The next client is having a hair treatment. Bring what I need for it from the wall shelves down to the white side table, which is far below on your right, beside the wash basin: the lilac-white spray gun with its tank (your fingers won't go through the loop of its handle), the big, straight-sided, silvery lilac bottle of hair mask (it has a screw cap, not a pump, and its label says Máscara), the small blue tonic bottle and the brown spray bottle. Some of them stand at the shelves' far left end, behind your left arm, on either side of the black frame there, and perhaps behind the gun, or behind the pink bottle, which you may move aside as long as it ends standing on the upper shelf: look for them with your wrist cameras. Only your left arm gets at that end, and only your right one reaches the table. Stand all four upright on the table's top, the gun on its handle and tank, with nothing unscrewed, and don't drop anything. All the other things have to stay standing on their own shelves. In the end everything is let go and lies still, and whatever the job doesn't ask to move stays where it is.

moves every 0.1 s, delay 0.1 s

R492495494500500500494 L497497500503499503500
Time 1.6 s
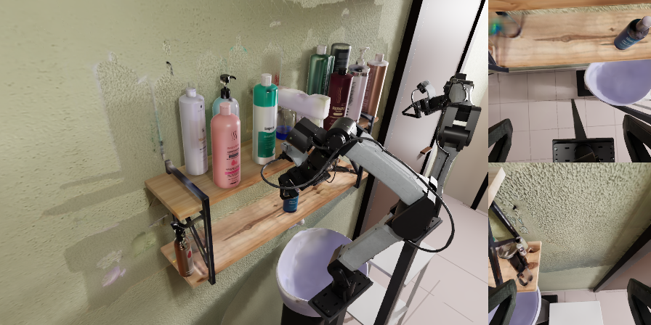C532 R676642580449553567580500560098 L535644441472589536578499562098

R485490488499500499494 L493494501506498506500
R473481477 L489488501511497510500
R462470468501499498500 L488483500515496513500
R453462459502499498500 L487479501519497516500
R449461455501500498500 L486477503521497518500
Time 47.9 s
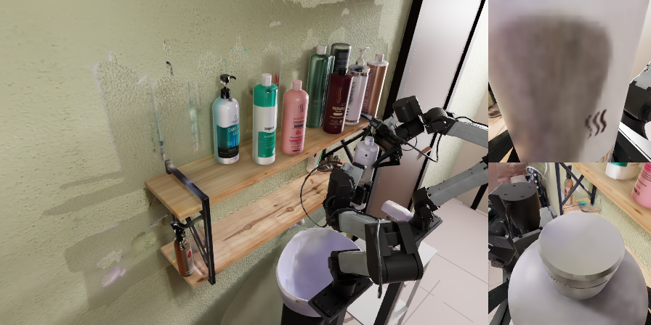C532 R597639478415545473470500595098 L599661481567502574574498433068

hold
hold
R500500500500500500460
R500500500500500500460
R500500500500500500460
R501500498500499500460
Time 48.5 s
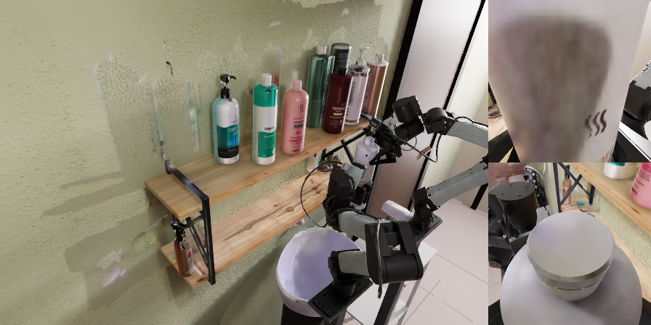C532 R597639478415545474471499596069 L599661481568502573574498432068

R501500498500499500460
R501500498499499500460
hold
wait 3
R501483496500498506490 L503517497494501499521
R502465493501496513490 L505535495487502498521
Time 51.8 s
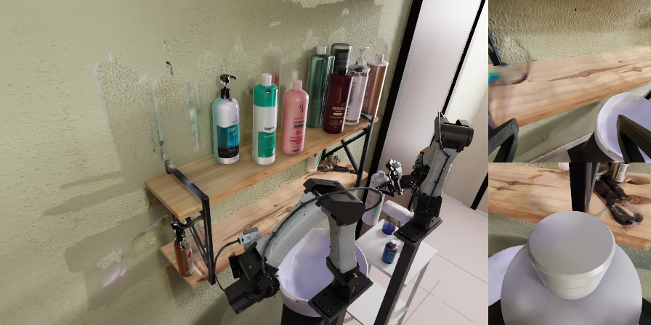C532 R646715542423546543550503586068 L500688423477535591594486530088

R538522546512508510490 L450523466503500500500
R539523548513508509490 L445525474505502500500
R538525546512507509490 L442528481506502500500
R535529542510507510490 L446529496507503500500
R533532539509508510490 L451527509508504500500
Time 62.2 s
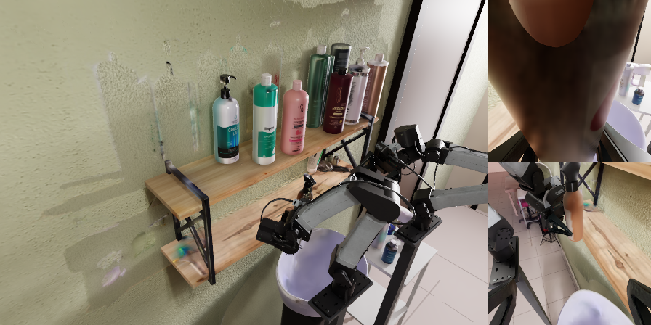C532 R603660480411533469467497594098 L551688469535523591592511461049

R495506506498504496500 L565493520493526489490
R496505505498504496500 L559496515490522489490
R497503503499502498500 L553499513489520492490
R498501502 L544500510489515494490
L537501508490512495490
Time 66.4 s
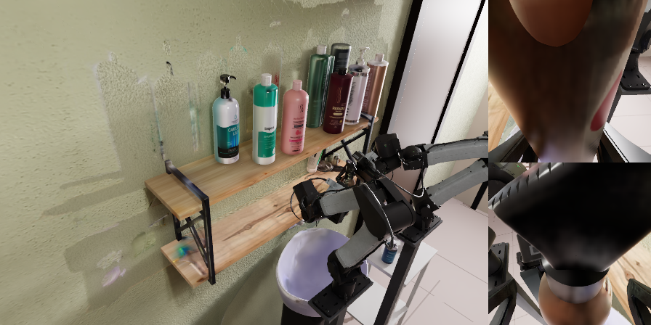C532 R586667476412536470467500595098 L588686479576529559562498421049

R501503502
R501502501
hold
hold
hold
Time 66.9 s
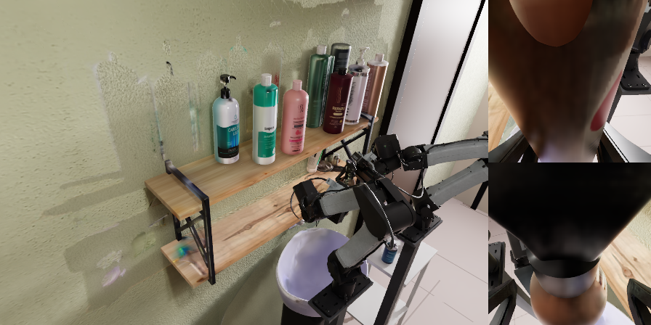C532 R586669477411537472470500595098 L588686479575529559562498421049

hold
hold
hold
R500500499500500500460
R501500498500500500460
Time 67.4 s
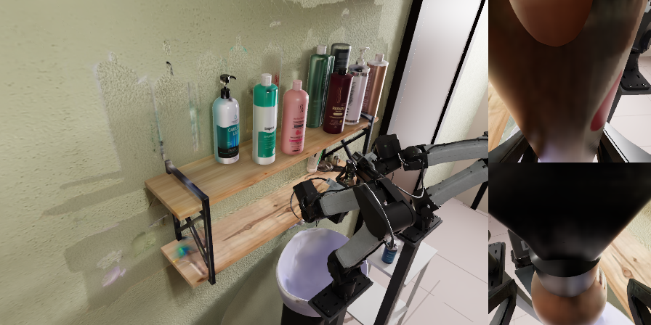C532 R586668477411537472470500595088 L588686479575529559562498421049

R501500498500500500460
R500500499500500500460
R500500499500500499460
R500500499500500499460
R500500499500500500460
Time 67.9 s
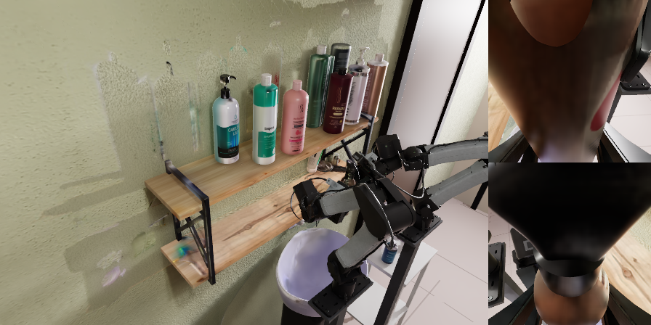C532 R586668476411536472470500595049 L588686479576529559562499421049

hold
R498496500499500501490 L500503499499500500537
R497491500499500503490 L500506498499500501537
R497491500499500503490 L494504494499496501529
R497490500500500503490 L488502490499492501500
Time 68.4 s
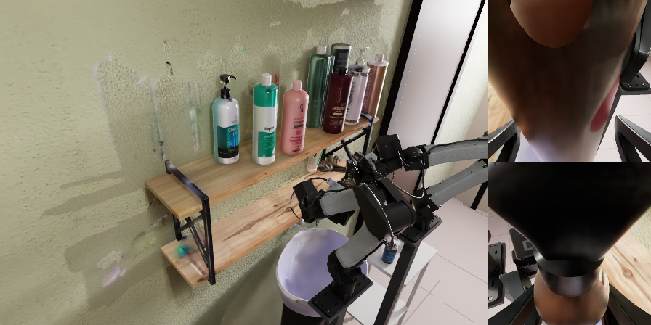C532 R586668476411537472470500595049 L588686479576529559562499421084

R497490501500500503490 L481500485499486500500
R497489501501500503490 L477502480498482500500
R501494511501502503490 L478505479495482498500
R504499520501504503490 L479506481495484497500
R511508533501507503490 L483507486495487497500
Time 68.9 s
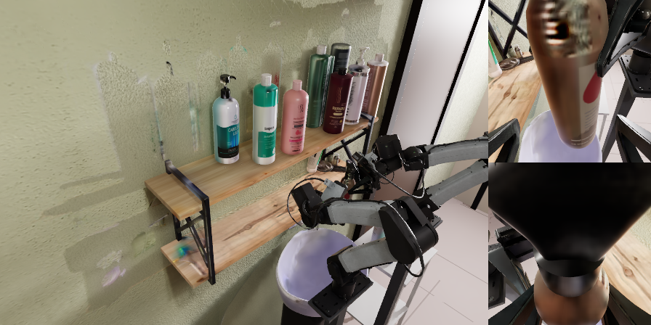C532 R586669477411537474472501596049 L580680473563528573575503434085

R517517540501508503490 L487506489497490498500
R523522547502509503490 L493507492498494499500
R526524550503508504490 L497509495498497498500
R530524549504508505490 L499511496497498498500
R532525546505508505490 L499512497497498498500
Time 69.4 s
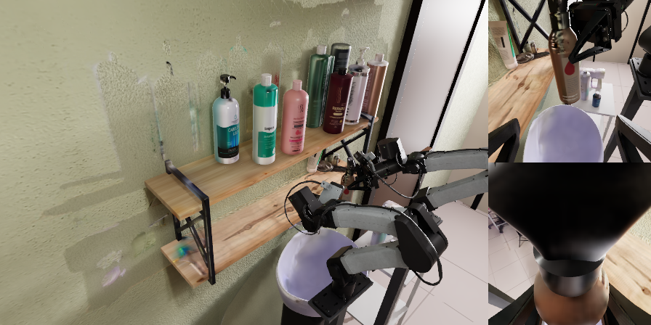C532 R595681499408539494495504600049 L576679471556528578581502441085

R536526543505508505490 L499512497497498498500
R538526542505508504490 L499512497496498498500
R541527540504509504490 L499512497496499498500
R543526538505509504490 L500509498497499499500
R546525534506511504490 L500506498
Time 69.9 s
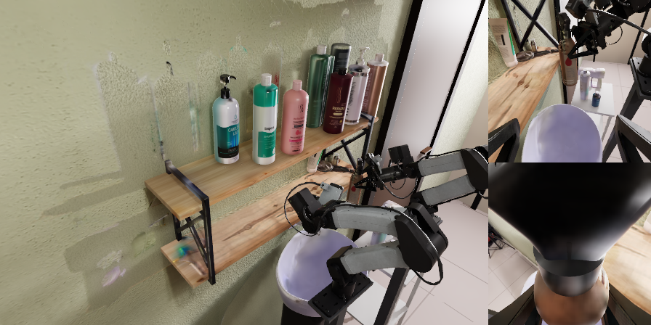C532 R613695522410540519522505597049 L576680470555528578582500442085

R548524532508512504490 L500504499
R550524529508513504490 L499502500
R552524528508513504490 L499502500
R553526524508514503490
R554525524510514503490
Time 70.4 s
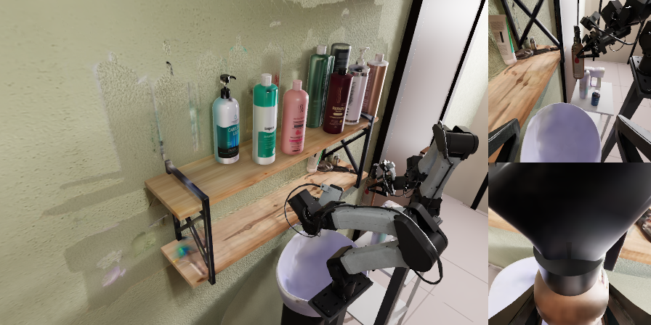C532 R636712536420541544551508586049 L576681470555529578582500442085

R556525524511515502490
R558526523511515501490
R558529517510515501490
R557532513510516500490
R556535509510516499490
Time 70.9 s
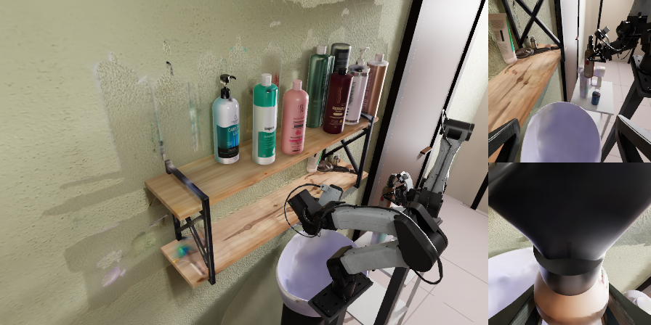C532 R661729544436541565573507567049 L576682470555529578582500443085

R554538505509516500490
R552541503508515501490
R551542503508515501490
R549543502508514501490
R547545501507514501490
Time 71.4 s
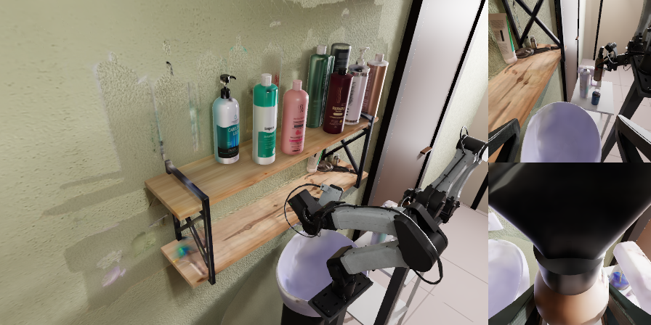C532 R685750546457541581589502546049 L576682470555529578582500443085

R544547499507514502490
R541550498506514504490
R537553497505513505490
R534555497504512505490
R528553496504510505490
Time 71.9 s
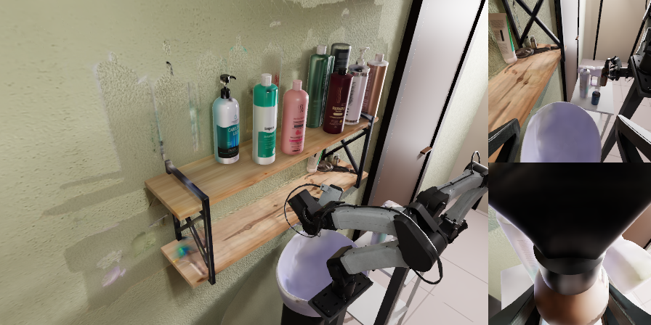C532 R705775547476538589596498527049 L576682470555529578582500443085

R522551495504509504490
R513544496503506503490
R506539496503504503490
R501530497503502503490
R499523496503501502490
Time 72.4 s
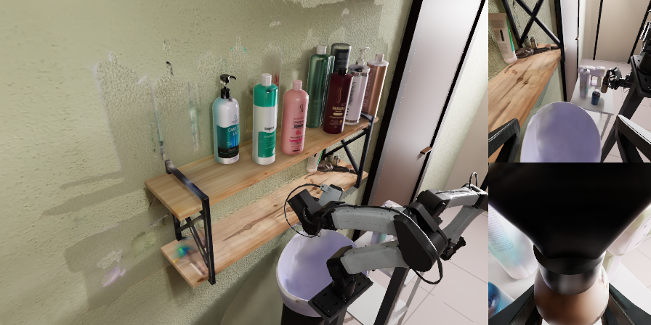C532 R712796546484537591598500518049 L576682470555529578582500443085

R498518495501501502490
R498516494500502502490
R497513493499502502490
R495511492498502502490
R496509492498502502490
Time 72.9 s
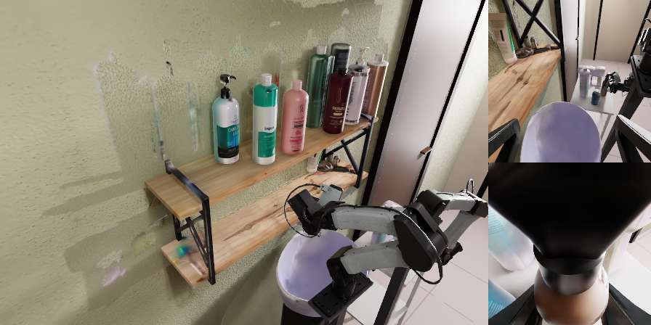C532 R712804546485539591599501516049 L576682470555529578582500443085

R495512491497503502490
R496511491497503501490
R496511491497503502490
R495511491497503502490
R495511491497503501490
R495511491497503502490
R495511491497503502490
R495510492497502501490
R495510492497502501490
R495510492497502501490
R497502496501500501538
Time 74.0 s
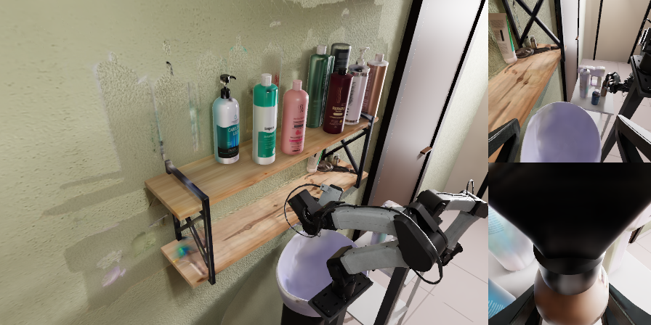C532 R712804545485538591599502516049 L576682470555529578582500443085

R499494500505498500538
R499493501505498500529
R501490502506498499500
R502487496506498499500
R504483490506498499500
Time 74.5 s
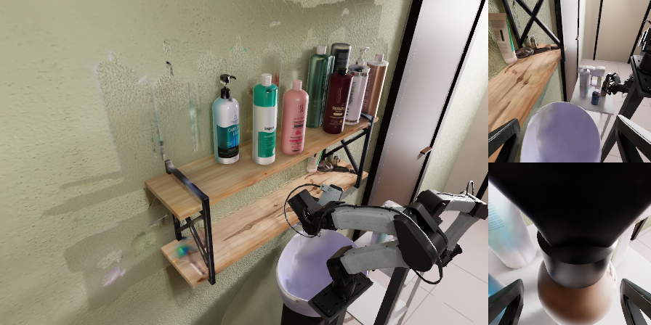C532 R711805544485540591599503514085 L576682470555529578582500443085

R506477482506498498500
R512469481508497494500
R522463486510497489500
R527462490511497486500
R523459493508496486500
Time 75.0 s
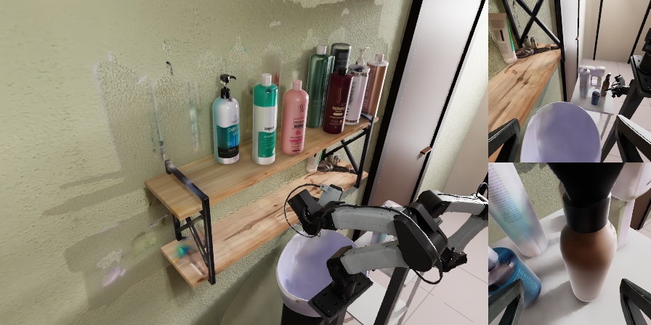C532 R709803534485542590599513511085 L576682470555529578582500443085

R519456494504495487500
R519446499498495488500
R522440501492495487500
R519439505488496488500
R515442509485497489500
